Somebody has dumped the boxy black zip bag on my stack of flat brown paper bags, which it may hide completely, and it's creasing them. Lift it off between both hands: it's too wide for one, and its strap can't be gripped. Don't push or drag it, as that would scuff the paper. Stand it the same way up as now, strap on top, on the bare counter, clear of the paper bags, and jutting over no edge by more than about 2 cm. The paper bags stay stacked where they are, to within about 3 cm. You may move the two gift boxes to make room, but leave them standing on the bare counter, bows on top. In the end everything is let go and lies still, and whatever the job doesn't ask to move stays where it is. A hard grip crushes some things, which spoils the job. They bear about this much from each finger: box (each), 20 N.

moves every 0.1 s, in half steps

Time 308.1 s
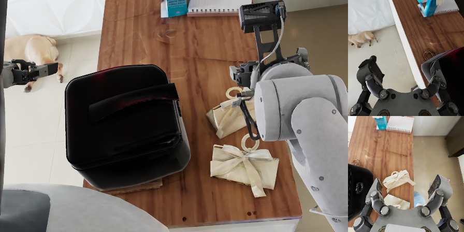C555 R522633366496558582600500504121e557643260 L404627380521556580596503472121e348639283

R490500500505486495460 L498504490502508498460
R477500498510470490460 L494508481504516497460
R477504496512466490466 L489512475504516497460e465486443
R479504496512468490485e527480457 L489512475501516496460e464482446
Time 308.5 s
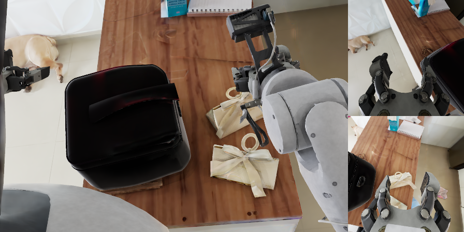C555 R518633366484552584597494522080e558643256 L404627377530554579593501464079e345639277

R479506496512468490495e528476462 L491514475502516498460
R483510495512468486500 L492514477504516497460
R481510495512468488500 L495514474503516495460
R481508495512466488500 L495514474503516495471
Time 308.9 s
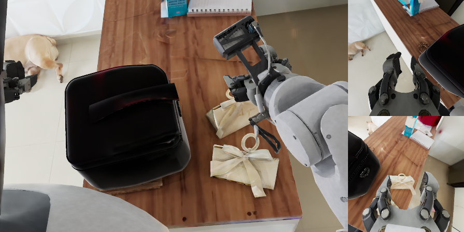C555 R511633365465545582586482547076e563639250 L404630372543550575587500450016e343638266

R481510497512466488500 L498514476503516495485
R482510499512468488500 L498516476501516496500
R481510497512468490500 L498518476501516496500
R479510498512468488500 L497518474501516496500
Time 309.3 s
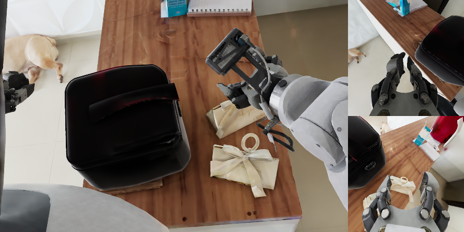C555 R506634364449540576571470564076e565636248 L404632366554547570579500439004e343638258

R479512498510468488500 L499518474501516496500
R478508500512466488500 L502518475503516495500
R480506502512466488500 L503520473503516495500
R480506500512468490500 L503520473501516496500
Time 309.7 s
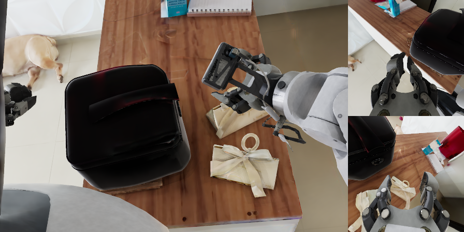C555 R501636364436539566552460575076e567635251 L405635361563544564572500430004e343638252

R478506500514468489500 L503520473501516496500
R476508500514466489500e514478532 L503520473503516495500
R476506500512466490500e517472538 L505522473501516496500
R482510499512466486500 L507522472501516496500
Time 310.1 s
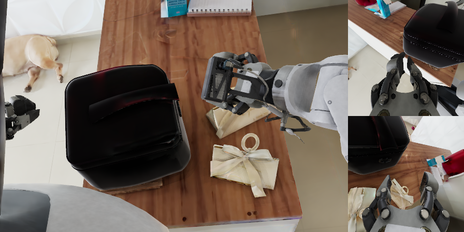C555 R496637363423539550526447581076e569631258 L407639355573540556561500421004e344637247

R480508502514466487500 L509522470503518495500
R474504503513466492500e512470547 L509522470503516495500
R484502503507482495500e521460529 L503516485499508496500
R494504503507486493500 L504514487500508498500e482482493
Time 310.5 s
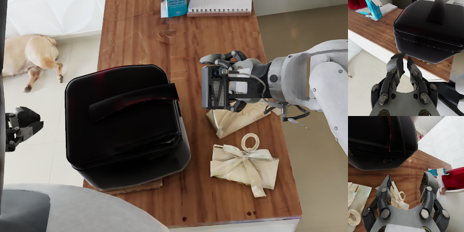C555 R492638363417540539509441580076e570628265 L408642351578537550554499416004e345637244

R490506500509480492500 L507512482502510498500e477476494
R486504501507480495500e508474531 L507518481500510500500
R492502501503488495500e512470522 L506514487500506498500
R498504502505490493500 L504510489500506498500
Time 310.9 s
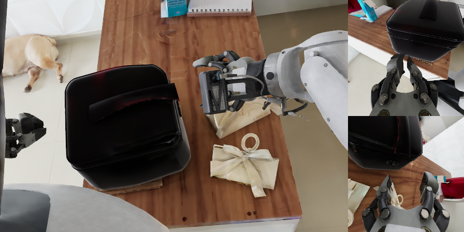C555 R489639362414542530495436577076e571623270 L410644347582535545548500412004e342634243

R496504501505488495500 L504510489500506498500e478476500
R492504501505486495500 L504508489500506498500e470470501
R490502502505486495500e508468523 L504514487500508500500
R490500502506488497500e510462523 L504512489500508500500
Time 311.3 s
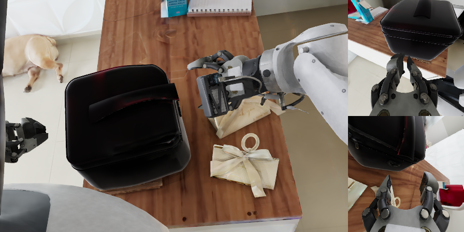C555 R487640362413543523486434574076e571621274 L411645345585534541543500410004e339630243

R500504502503492495500 L503508493e478476504
Le478476504
L499506496
hold
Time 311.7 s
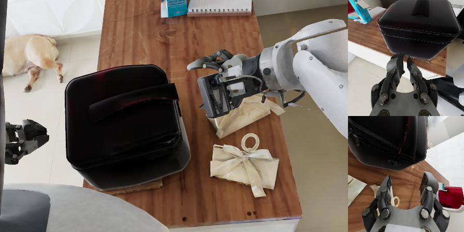C555 R487640362413545521483433572076e572618275 L411646345585534540542500409004e337628244

hold
hold
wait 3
R484524493500502500500 L524514508500502500500
R465548484500504500500 L550526515502506500500
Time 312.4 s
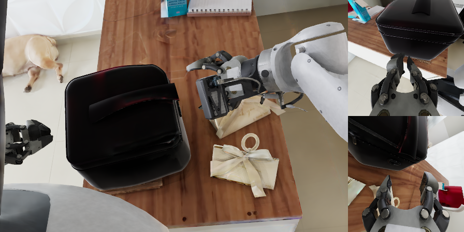C555 R486643362414545523484433572076e572619275 L414648345585534539541500409004e337628246

R453554478 L559522514
R452542480e497502505 L551514513e490500534
R459524487e502492510 L540506509e483488530
R470512489 L531506503
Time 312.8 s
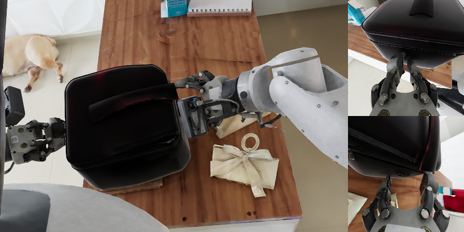C555 R478650359414545523485433573076e571620275 L423651348586534538540500408004e336630252

R479502494 L520502500
R476502488 L516498501
R475500484 L516498497e492492510
R472498479e505488505 L517498493e489488508
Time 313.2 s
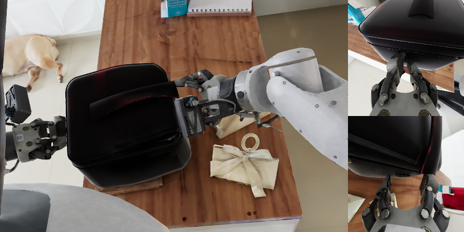C555 R478651361415546526486433573076e571620276 L425651349586534539541501409004e336630254

R471498475499494504500e505484505 L514498489
R473498472499492504500 L516496487
R472496470499492504500 L516496485
R470496471497492505500 L514496485
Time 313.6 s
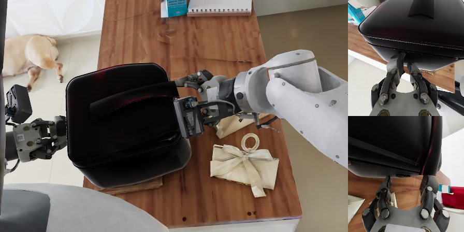C555 R477651361415546527486432572076e572618276 L425651349585535540542502409004e335629254

R470486471497492505500 L514486485
R470476471497492505500e503484508 L514474485
R470444471497492505500e508474509 L516444487e480476512
R469416475499492504500 L519414491501504496500e475468519
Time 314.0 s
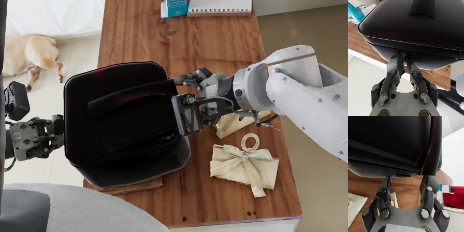C555 R477649360416547526486434574076e573615276 L425649348584537539542500409004e333627255

R468398479503490506500 L519398493503504493500
R467398477503490508500 L519396491505506493500
R467432475501490508500 L518428489505506495500
R467464473501490508500e501486506 L518458489505506495500
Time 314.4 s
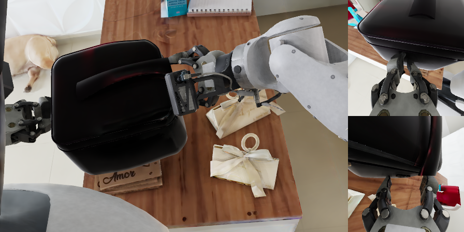C555 R477634361416547527486433573076e574611278 L425635349584537540542500409003e329621258

R468482471499490506500e501490504 L518478487503506493500
R468482471499490506500 L518478487503506493500
R468482471499490508500 L518478487503506493500
R468484471499490508500 L518478487503506493500
R469484473499490508500 L518478487503506493500
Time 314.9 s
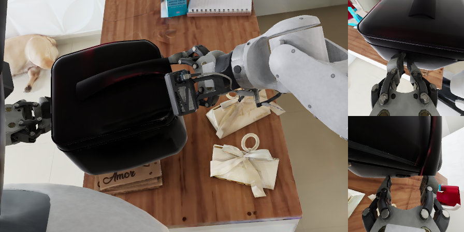C555 R477634361416547527486433573076e574610278 L425635349584537539542500409003e329621259

R469484473499490508500 L518478487503506493500
R469484473499490508500 L518478487503506493500
R468484471499490506500 L518478487503506493500
R468484471499490506500 L518478487503506493500
R469484473499490508500 L518478487503506493500
R477480496499494508500 L523474516503506493500
